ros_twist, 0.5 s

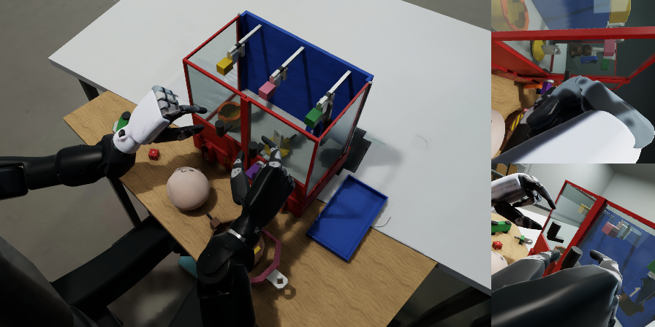R 485 -54 196, 44 90 1, 78 -38 50, 42, tips -22 100 166, -25 162 181, -27 98 112, -47 103 114, -63 103 107. L 467 65 192, 56 -81 -20, 10 -17 98, 46, tips 48 103 159, 50 172 163, 42 111 102, 62 113 95, 78 117 89. Camera 156 -340 821, 40 37 -84, 68 -74 0

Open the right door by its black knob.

right_twist: {linear: {x: 0.001, y: 0.000, z: -0.001}, angular: {x: 0.00, y: 0.02, z: -0.01}}
right_gripper: {position: 0.038}
right_thumb: {thumb_x: 0.000, thumb_y: 0.000, thumb_z: 0.000}
right_index: {index_x: 0.000, index_y: 0.000, index_z: 0.000}
right_middle: {middle_x: 0.000, middle_y: 0.000, middle_z: 0.000}
right_ring: {ring_x: 0.000, ring_y: 0.000, ring_z: 0.000}
right_little: {little_x: 0.000, little_y: 0.000, little_z: 0.000}
left_twist: {linear: {x: -0.001, y: 0.000, z: 0.001}, angular: {x: 0.00, y: -0.01, z: 0.00}}
left_gripper: {position: 0.053}
left_thumb: {thumb_x: 0.000, thumb_y: 0.000, thumb_z: 0.000}
left_index: {index_x: 0.000, index_y: 0.000, index_z: 0.000}
left_middle: {middle_x: 0.000, middle_y: 0.000, middle_z: 0.000}
left_ring: {ring_x: 0.000, ring_y: 0.000, ring_z: 0.000}
left_little: {little_x: 0.000, little_y: 0.000, little_z: 0.000}
